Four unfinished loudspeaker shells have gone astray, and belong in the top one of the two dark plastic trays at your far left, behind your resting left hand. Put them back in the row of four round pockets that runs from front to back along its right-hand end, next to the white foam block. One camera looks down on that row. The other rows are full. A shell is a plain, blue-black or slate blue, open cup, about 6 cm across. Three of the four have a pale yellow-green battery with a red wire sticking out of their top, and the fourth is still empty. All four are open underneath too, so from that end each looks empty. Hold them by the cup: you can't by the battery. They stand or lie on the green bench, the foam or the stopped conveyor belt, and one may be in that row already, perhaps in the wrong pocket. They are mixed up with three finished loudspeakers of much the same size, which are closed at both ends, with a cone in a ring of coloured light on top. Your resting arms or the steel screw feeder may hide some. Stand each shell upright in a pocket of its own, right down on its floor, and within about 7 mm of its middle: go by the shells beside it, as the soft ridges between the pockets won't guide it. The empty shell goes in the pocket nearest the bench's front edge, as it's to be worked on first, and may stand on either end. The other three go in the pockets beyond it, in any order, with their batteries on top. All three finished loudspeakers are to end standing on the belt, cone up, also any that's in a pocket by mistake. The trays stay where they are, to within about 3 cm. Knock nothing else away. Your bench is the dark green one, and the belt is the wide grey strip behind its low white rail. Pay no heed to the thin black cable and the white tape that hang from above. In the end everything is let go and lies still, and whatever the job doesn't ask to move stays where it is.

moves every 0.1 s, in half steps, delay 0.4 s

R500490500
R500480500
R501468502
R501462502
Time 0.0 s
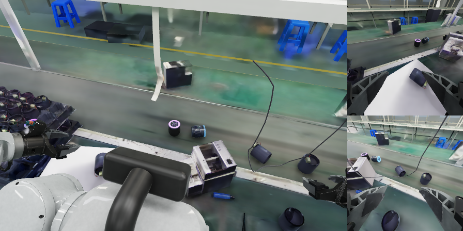C543 R611644336493559581600500509080e580636222 L413644372554558561576498435079e389638262

R500474500e511476493
R500490500e506482490
R499504498
hold
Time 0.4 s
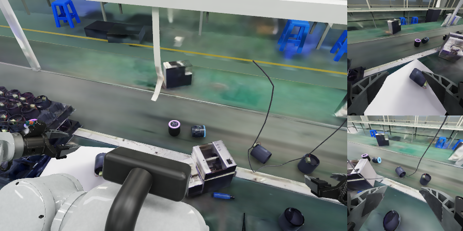C543 R611640335493559580600500509080e581635222 L413644372554558561576498435079e389638262

hold
R505502503e501502504
R517504508502502501500e503508512
R532508518507502504500e506516521
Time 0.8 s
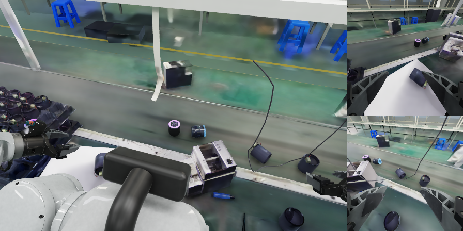C543 R611638336493558581600500509080e582633221 L413644372554558561576498435079e389638262

R545514527510502506500e509524533
R553522535508504506500e513528546
R558528546508502506500e518530557
R558534555508500506500e520530567
R556542561508500506500e520526573
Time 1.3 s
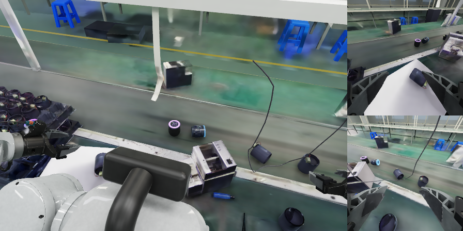C543 R615639338493556582600501508080e583635225 L413644372554558561576498435079e389638262

R549546567505496505500e522520579
R542550570501494504500e523512585
R534548572496492501500e524504587
R527544569494490500500e523494585
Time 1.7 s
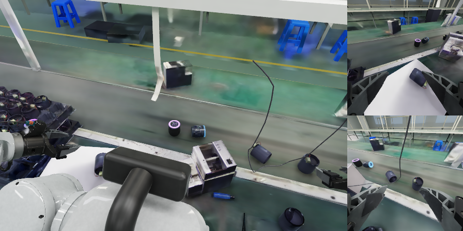C543 R628647347492552585600504507080e587640236 L413644372554558561576498435079e389638262

R524538564493490498500e522486579
R522534556492490494500e519482571
R519526547490490492500e517478564
R516520535490490494500e515476556
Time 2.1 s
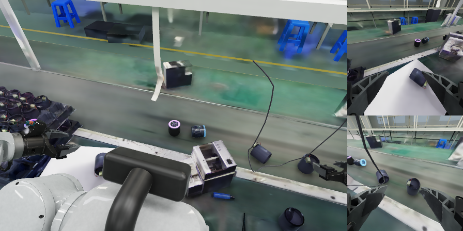C543 R635658358488553584599505511080e590643250 L413644372554558561576498435079e389638262

R514512527492492494500e512478544
R511508518495496495500e508484531
R507500511e505490517
R504498505e503494510
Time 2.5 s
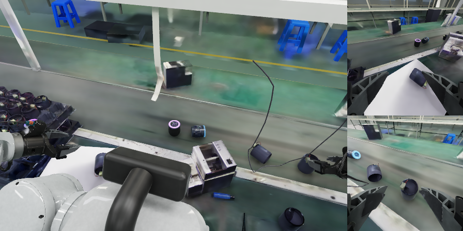C543 R640667370484561578598502519080e594639266 L413644372554558561576498435079e389638262

hold
hold
hold
hold
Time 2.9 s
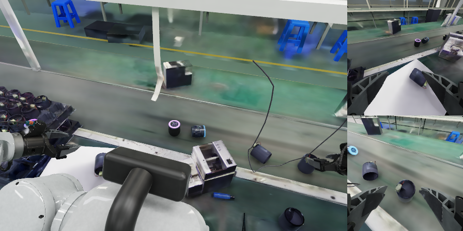C543 R642669373483564575598500522080e596636271 L413644372554558561576498435079e389638262

R499512504
R500522508
R497526511
R498514509
R498514509
R498516509
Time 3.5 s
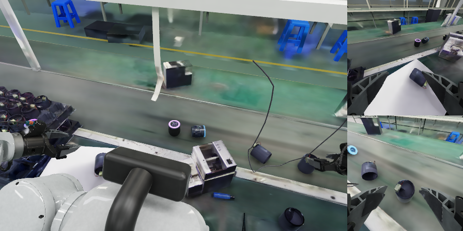C543 R642670373484564575598500522080e596636272 L413644372554558561576498435079e389638262

R494520510
R496516509
R496516509
R496514509
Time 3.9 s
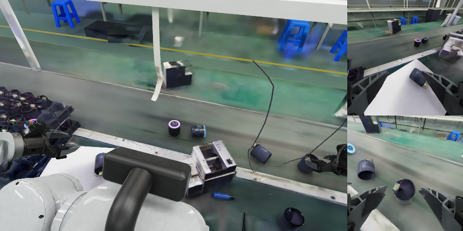C543 R642674374483564575598500522080e595637274 L413644372554558561576498435079e389638262

R496512507
R498510507
R498510507
R496510507
